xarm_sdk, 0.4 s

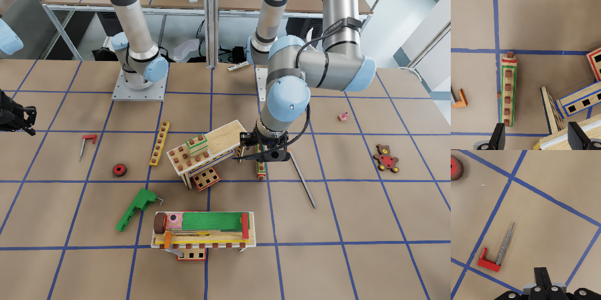R 457 -587 207, 0 0 -100, 50 -87 0, 0. L 513 163 217, -22 0 -98, 4 -100 -1, 66. Camera 869 24 809, -50 5 -87, 2 100 4
right.set_servo_cartesian([457.4, -587.4, 207.3, 179.9, 0.1, 30.0])
right.set_gripper_position(0)
left.set_servo_cartesian([513.3, 163.2, 217.2, -179.5, 12.8, 2.7])
left.set_gripper_position(637)

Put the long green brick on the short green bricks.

right.set_servo_cartesian([457.4, -587.4, 207.5, 180.0, 0.1, 30.0])
left.set_servo_cartesian([513.9, 177.7, 184.4, -179.6, 14.2, -0.6])
left.set_gripper_position(633)
